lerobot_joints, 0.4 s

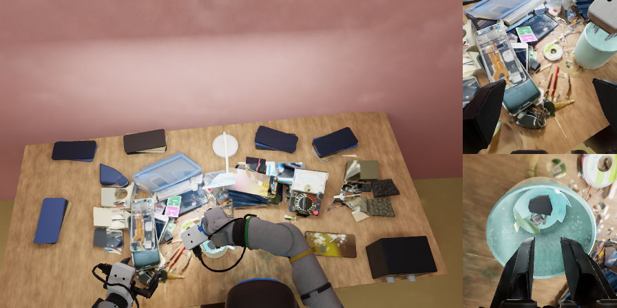R joints -110 0 93 28 46 52 54, 254 87 82, 1 4 -100, 93 37 2, 24. L joints 21 41 72 -49 -14 75 -83, 164 269 176, 75 -33 -57, -39 -92 3, 82. Camera 35 49 1030, 45 -2 -89, -6 -100 -1
{"right_j1.pos": -110.2, "right_j2.pos": 0.3, "right_j3.pos": 92.9, "right_j4.pos": 28.4, "right_j5.pos": 45.6, "right_j6.pos": 51.6, "right_j7.pos": 53.7, "right_grip.pos": 30, "left_j1.pos": 21.4, "left_j2.pos": 41.4, "left_j3.pos": 71.5, "left_j4.pos": -49.2, "left_j5.pos": -14.0, "left_j6.pos": 74.5, "left_j7.pos": -83.5, "left_grip.pos": 100}

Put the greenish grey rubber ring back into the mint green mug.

{"right_j1.pos": -108.3, "right_j2.pos": -22.8, "right_j3.pos": 85.7, "right_j4.pos": -0.8, "right_j5.pos": 56.3, "right_j6.pos": 67.4, "right_j7.pos": 42.7, "right_grip.pos": 31, "left_j1.pos": 21.4, "left_j2.pos": 41.4, "left_j3.pos": 71.5, "left_j4.pos": -49.2, "left_j5.pos": -14.0, "left_j6.pos": 74.5, "left_j7.pos": -83.5, "left_grip.pos": 100}
